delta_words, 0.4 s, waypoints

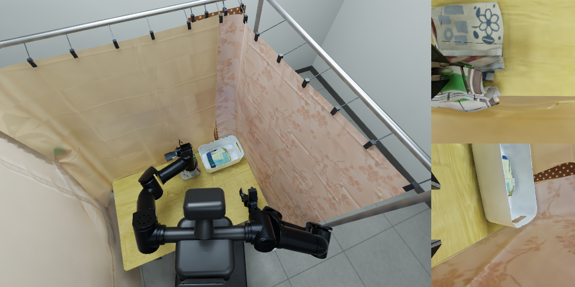R 200 1318 392, -10 53 84, 99 0 11, 59. L -210 1343 627, -7 99 15, -34 -16 92, 9. Camera 1470, 0 87 49, 100 0 0

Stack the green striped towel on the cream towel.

R right 0 open 1 L right 25 down 37 near 58 tipaway 0 close 9
